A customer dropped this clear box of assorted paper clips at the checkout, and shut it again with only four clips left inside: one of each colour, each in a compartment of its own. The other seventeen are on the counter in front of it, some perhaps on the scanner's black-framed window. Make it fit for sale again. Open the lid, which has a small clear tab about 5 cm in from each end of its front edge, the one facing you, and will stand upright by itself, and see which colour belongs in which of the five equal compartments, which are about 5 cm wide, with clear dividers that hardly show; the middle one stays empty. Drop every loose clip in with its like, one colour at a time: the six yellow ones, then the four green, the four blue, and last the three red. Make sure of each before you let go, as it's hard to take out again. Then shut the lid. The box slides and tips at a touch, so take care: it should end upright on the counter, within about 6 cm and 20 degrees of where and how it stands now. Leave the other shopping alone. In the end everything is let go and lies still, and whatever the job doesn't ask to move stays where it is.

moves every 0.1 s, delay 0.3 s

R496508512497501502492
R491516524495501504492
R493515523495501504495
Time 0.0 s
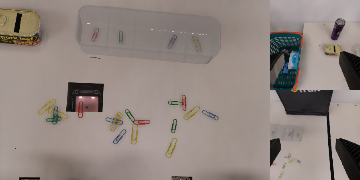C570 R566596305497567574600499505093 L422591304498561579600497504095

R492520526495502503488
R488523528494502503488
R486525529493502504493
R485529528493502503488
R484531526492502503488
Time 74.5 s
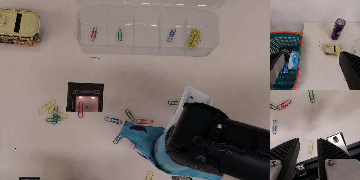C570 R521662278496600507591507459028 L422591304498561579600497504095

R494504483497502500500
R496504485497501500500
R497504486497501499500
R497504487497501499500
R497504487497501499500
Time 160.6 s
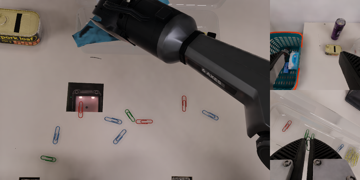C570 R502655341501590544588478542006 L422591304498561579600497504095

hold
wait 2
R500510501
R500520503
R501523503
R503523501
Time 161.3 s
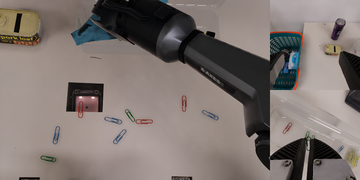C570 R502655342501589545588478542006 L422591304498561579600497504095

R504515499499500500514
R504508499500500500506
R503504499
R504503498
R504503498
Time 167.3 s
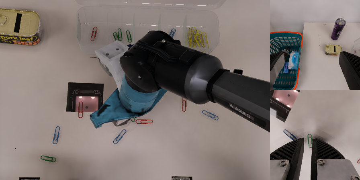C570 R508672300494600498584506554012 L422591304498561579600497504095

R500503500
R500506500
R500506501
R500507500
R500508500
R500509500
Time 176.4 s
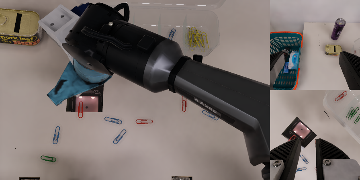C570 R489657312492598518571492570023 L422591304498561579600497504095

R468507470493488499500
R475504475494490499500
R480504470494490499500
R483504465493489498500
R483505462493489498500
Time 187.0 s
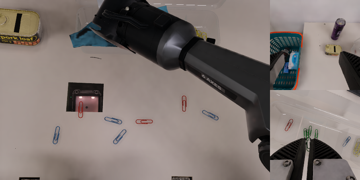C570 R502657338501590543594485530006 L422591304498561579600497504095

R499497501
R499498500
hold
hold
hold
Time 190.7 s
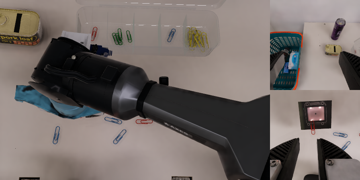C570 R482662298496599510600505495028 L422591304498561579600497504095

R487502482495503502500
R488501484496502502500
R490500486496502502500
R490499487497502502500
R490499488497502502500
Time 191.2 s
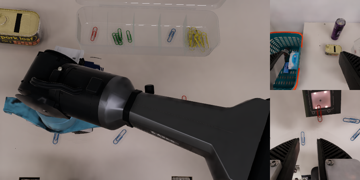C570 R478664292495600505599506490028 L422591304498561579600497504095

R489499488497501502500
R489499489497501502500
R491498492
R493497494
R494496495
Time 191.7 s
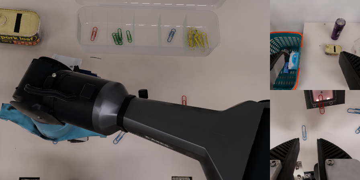C570 R477665288494600502599506487028 L422591304498561579600497504095

R495496495
R495497495
R496497496
R498498497
R499499498
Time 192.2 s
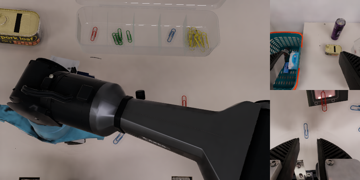C570 R475665287494600502599507486028 L422591304498561579600497504095

hold
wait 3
R499507505
R498514510
R498513509
R498514510
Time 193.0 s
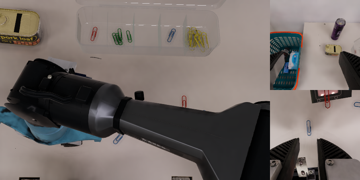C570 R474664287492600501599508486028 L422591304498561579600497504095

R498514509
R499513508
R500513505
R502513503
R503513502
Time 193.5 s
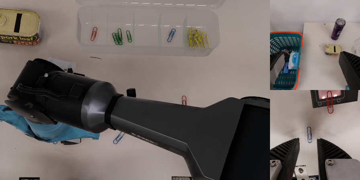C570 R474669288493600500599507486028 L422591304498561579600497504095

R504513502
R504512502
R504512502
R503510502
R504510502
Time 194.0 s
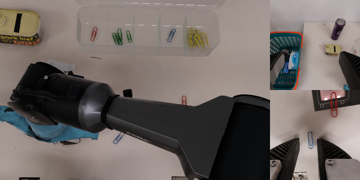C570 R473673289492600501599508486028 L422591304498561579600497504095

R503510502500500499495
R503510501500500499495
R504510501500500499494
R504510501500500499494
R504510501500500499494
R504510501500500499494
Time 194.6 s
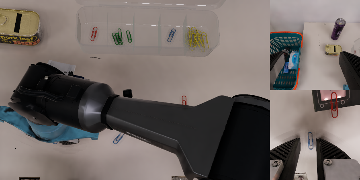C570 R473674289492600501599508486024 L422591304498561579600497504095

R504509501500500499494
R504509501500500499494
R504509501500500499494
R504509501500500499495
R503509501500500499495
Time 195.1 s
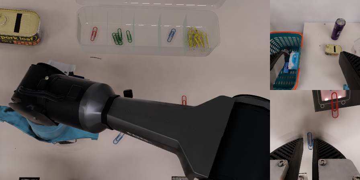C570 R473674289492600501599508486014 L422591304498561579600497504095

R503509501500500499495
R504508501500500498495
R504508500500500498495
R504509500500500498495
R504508500500500498507
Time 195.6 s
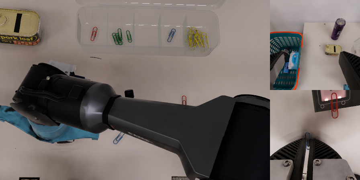C570 R473674290491600501599509485006 L422591304498561579600497504095

R504508501
R504509500
R504509500
R504509500
R504508500
R504509500
R504509500
R504497501
R505485501
R518475508502499498500
R530465516504498498500
R538465523506497498500
R543472525507497498500
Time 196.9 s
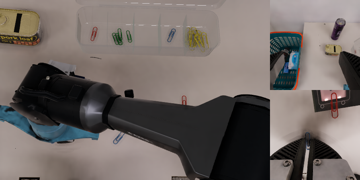C570 R473673290492600501599508485006 L422591304498561579600497504095

R544479524506497497500
R544482523506497497500
R542482523507496498500
R542481523507496498500
R541481523507496498500
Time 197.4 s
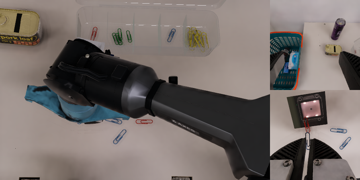C570 R487665298494600507599507487006 L422591304498561579600497504095

R540481524508496499500
R540482524508496499500
R540482525508496499500
R540482525508496499500
R540482525508496499500
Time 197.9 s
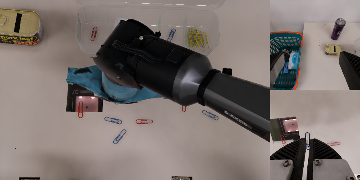C570 R503660307497599513599504490006 L422591304498561579600497504095

R539482525508496499500
R539482525508496498500
R539482525508496498500
R531483532510495498500
R521485536511495498500
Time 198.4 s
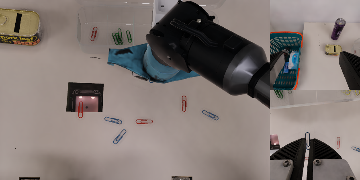C570 R519656316498598520600503493006 L422591304498561579600497504095

R513487536511495498500
R508487531509496498500
R504492527508497498500
R502495523507497498500
R501497521506498499500
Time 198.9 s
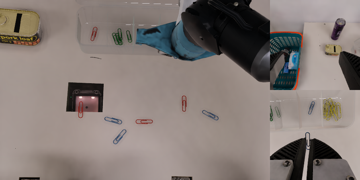C570 R528654327499596528600502497006 L422591304498561579600497504095

R501496519505498499500
R501495517505498499500
R501494516505498499500
R501494515505498499500
R501494515505498499500
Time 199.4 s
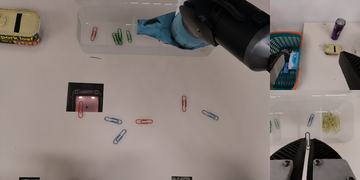C570 R529655334500594534600500499006 L422591304498561579600497504095

R500493514505498500500
R500492511504499500500
R500491509503499500500
R501491507503499500500
R501490507503499500500
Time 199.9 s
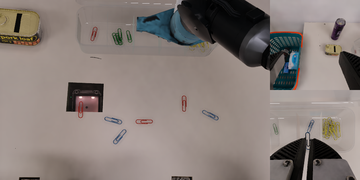C570 R529657337500593536600500501006 L422591304498561579600497504095

R501491506503499500500
R500491506503499500500
R500492505
R500493504
R501495502
R500496501
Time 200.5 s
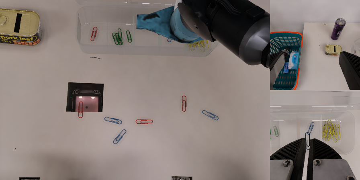C570 R529656339500593537600500501006 L422591304498561579600497504095

R500497500
hold
hold
hold
hold
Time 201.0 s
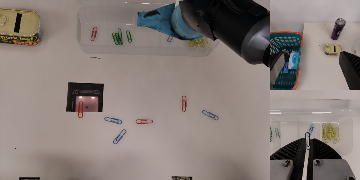C570 R529655340500592538600500501006 L422591304498561579600497504095

hold
R500510501
R500520503
R500524503
R502527500
R502521498497501499514
R502514498498501499507
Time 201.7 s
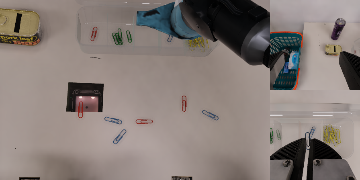C570 R529656341499591540600500503006 L422591304498561579600497504095

R502510497
R502509497
R502509496
R502509496
R502508497
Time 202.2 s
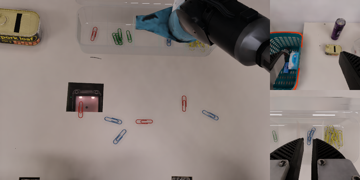C570 R529660342499591541600500503013 L422591304498561579600497504095

R501489495496504501500
R500469493495508502500
R500467479493512504509
R499472466492515506509
R498483465493514506506
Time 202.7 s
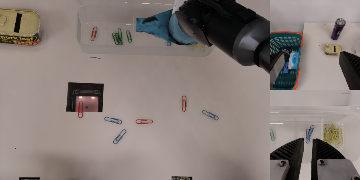C570 R529660340501593538600499500013 L422591304498561579600497504095

R493493461493513506507
R489500457492513505507
R488503457492513505500
R483505459492513505500
R478506460493513505500
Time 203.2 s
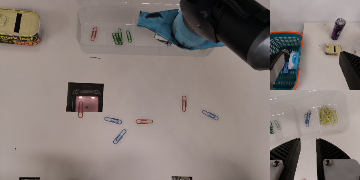C570 R529653330501595530598504482026 L422591304498561579600497504095

R474508460493513505500
R474508460492513505500
R474509460492513505500
R474510460492513504500
R475511460491513503500
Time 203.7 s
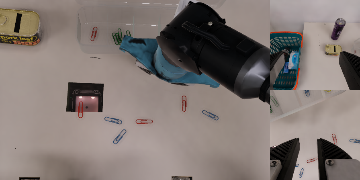C570 R521656315500598521594508466028 L422591304498561579600497504095

R475513460491513503500
R478513462491512503500
R485509471493509502500
R487508475494507501500
R487507478495506501500
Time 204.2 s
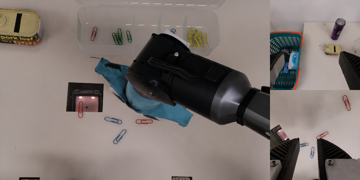C570 R510659301496599514586510450028 L422591304498561579600497504095

R488506480496506501500
R489505482496505502500
R491505485496504502500
R493505486496504501500
R494504487497503501500
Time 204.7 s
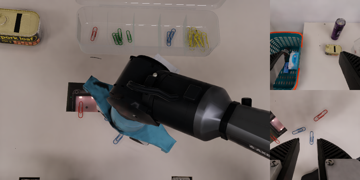C570 R505662292496600508580508441028 L422591304498561579600497504095

R494504488497503500500
R494504488497503500500
R494503489497503501500
R496502491498502501500
R497501493
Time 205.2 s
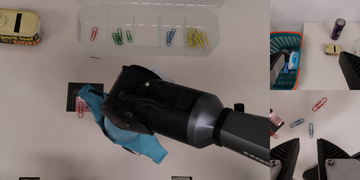C570 R502664289495600506578508438028 L422591304498561579600497504095

R499501494
R500500495
R500500496
R500501496
R500500496
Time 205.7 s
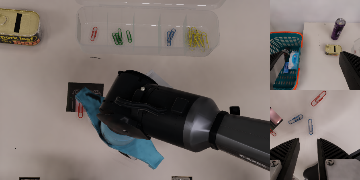C570 R501664287494600506576508436028 L422591304498561579600497504095

R501500497
R501500498
hold
hold
R504507505
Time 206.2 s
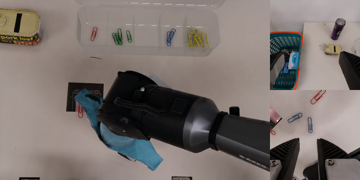C570 R501664286494600505576508436028 L422591304498561579600497504095

R507514510
R507513510
R504514510
R502514508
R502514507500498500500
R502512505
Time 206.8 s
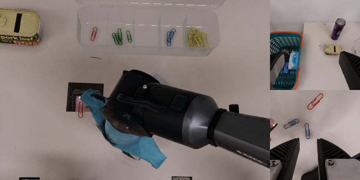C570 R503668288495600504576507435028 L422591304498561579600497504095

R501510504
R500510503
R499510503
R500510502
R500509502
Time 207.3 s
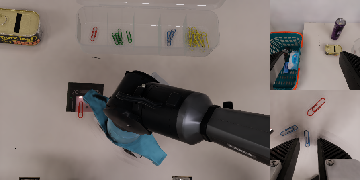C570 R504672289495600504577506436028 L422591304498561579600497504095

R500509502
R500509502
R500509502500500501495
R500509502500500501495
R500509503501500501494
R500509503501500501494
R499509503501500501494
